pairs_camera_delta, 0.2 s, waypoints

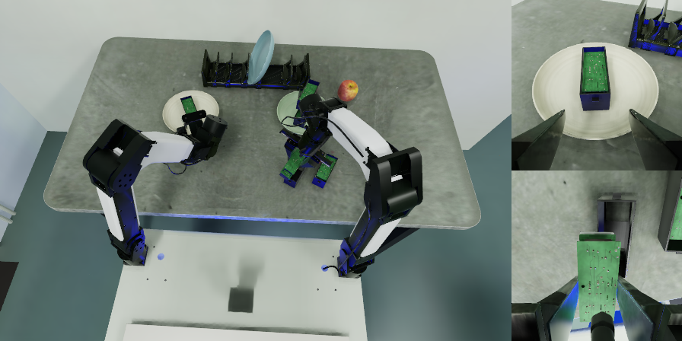R 118 -27 942, -29 47 83, 81 58 -5, 35. L -193 -150 1034, -31 -48 82, 94 -29 18, 63. Camera 920, 2 -46 -89

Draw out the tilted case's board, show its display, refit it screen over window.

R: position x=+1 y=-5 z=+3 rotation rx=+0.4 ry=+0.6 rz=+0.1 grip=-35 | L: position x=-1 y=+0 z=-1 rotation rx=+0.0 ry=+0.1 rz=-0.4 grip=+1
